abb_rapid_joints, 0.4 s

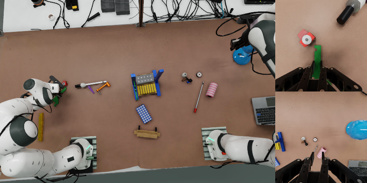R joints 2 3 0 -98 1 97 -1, 566 -510 388, -7 0 -100, 4 -100 0, 27. L joints 15 18 5 -143 -1 160 65, 435 685 15, 0 0 -100, -72 -70 0, 20. Camera 237 72 1203, 14 -1 -99, -7 -100 0
T_ROB_R: MoveAbsJ [2.0,3.0,-0.2,-97.6,1.1,97.0,-0.8], vmax, fine, tool0;
T_ROB_R: g_MoveTo 26.8;
T_ROB_L: MoveAbsJ [15.4,18.1,5.5,-143.0,-0.6,160.4,65.1], vmax, fine, tool0;
T_ROB_L: g_MoveTo 20.0;

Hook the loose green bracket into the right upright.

T_ROB_R: MoveAbsJ [2.7,1.3,0.7,-98.6,6.1,95.5,-2.0], vmax, fine, tool0;
T_ROB_R: g_MoveTo 26.2;
T_ROB_L: MoveAbsJ [14.7,12.6,6.0,-144.2,0.4,156.2,64.5], vmax, fine, tool0;
T_ROB_L: g_MoveTo 0.0;
